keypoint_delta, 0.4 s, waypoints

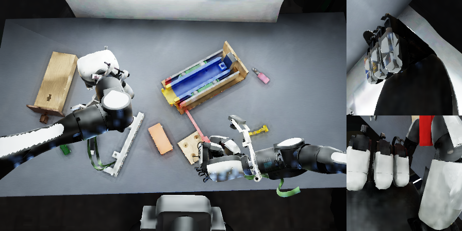R 83 817 166, -25 87 43, 87 0 50, 16, tips 39 92 67, 40 51 74, 25 72 4, 39 72 -9, 55 69 -26. L -172 737 315, 44 85 27, -50 -1 86, 73, tips 24 -120 73, 30 -23 76, 17 -69 6, 32 -69 -7, 46 -70 -20. Camera 867, -2 96 29, 100 2 0

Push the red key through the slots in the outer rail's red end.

R498508503512500507485501491 L498499501496501504502501496t500501500i500500500
